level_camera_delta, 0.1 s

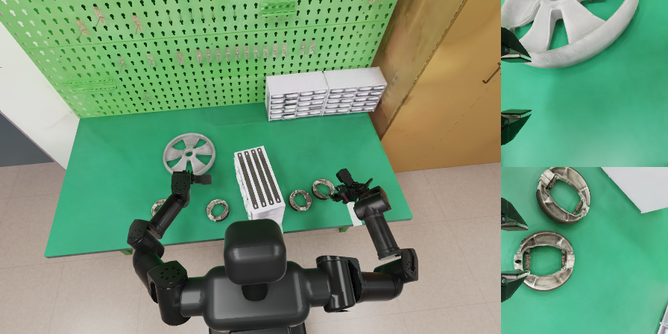R 383 1273 623, -38 81 46, 74 -3 67, 48. L -362 1301 699, -21 91 37, 1 38 -93, 55. Camera 1371, -2 85 52, 100 2 0

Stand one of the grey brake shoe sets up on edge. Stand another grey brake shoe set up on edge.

R504506509505507504499 L482500474495507510501
